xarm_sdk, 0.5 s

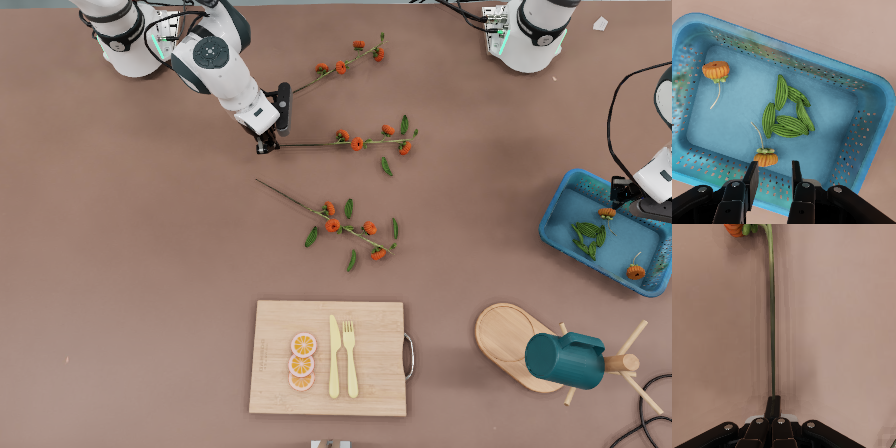R 275 -143 17, 1 20 -98, 100 -2 0, 1. L 494 623 144, 0 2 -100, -23 -97 -2, 32. Camera 862 41 1059, -34 -2 -94, 0 100 -2
right.set_servo_cartesian([274.7, -143.2, 17.2, 179.9, -11.3, 89.1])
right.set_gripper_position(12)
left.set_servo_cartesian([494.3, 622.9, 144.5, -178.9, 0.3, -13.4])
left.set_gripper_position(301)

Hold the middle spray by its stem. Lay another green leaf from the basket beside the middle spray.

right.set_servo_cartesian([274.9, -143.0, 17.4, 179.9, -11.2, 89.1])
right.set_gripper_position(0)
left.set_servo_cartesian([505.4, 625.4, 137.0, -180.1, 0.1, -13.8])
left.set_gripper_position(307)
